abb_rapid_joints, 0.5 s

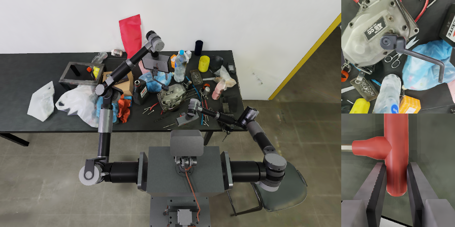R joints -36 87 24 -98 41 104 53, 414 -33 33, 24 10 -96, 38 -92 0, 14. L joints -17 92 -19 -54 -96 113 137, 563 125 371, -1 -6 -100, 29 95 -6, 82. Camera -150 41 1261, 46 2 -89, 0 -100 -2
T_ROB_R: MoveAbsJ [-36.0,86.5,24.5,-98.3,41.3,104.0,52.9], vmax, fine, tool0;
T_ROB_R: g_MoveTo 13.5;
T_ROB_L: MoveAbsJ [-17.2,91.5,-19.5,-53.9,-96.0,112.8,136.8], vmax, fine, tool0;
T_ROB_L: g_MoveTo 82.0;

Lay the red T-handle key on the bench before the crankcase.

T_ROB_R: MoveAbsJ [-36.5,86.4,24.3,-98.2,41.0,103.5,53.0], vmax, fine, tool0;
T_ROB_R: g_MoveTo 0.0;
